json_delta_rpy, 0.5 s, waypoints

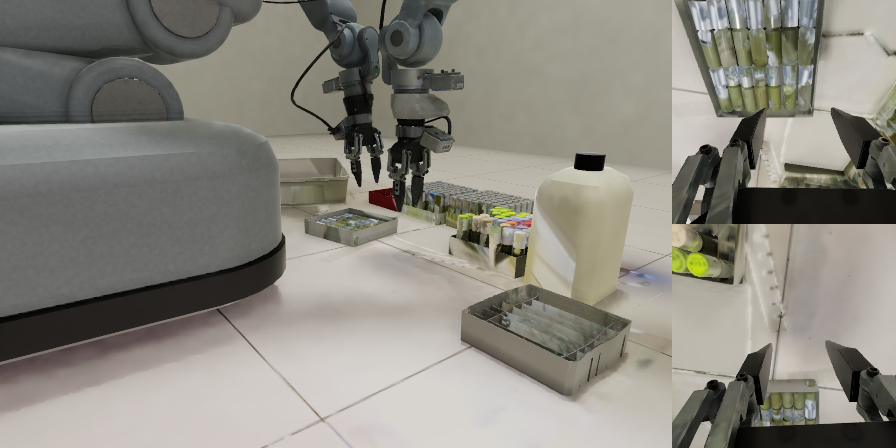R 309 -174 107, 0 0 -100, -97 -22 0, 49. L 356 12 118, 4 -17 -98, 98 22 0, 59. Camera -275 -802 310, 53 80 -28, 83 -55 0

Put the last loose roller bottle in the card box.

{"done": true}
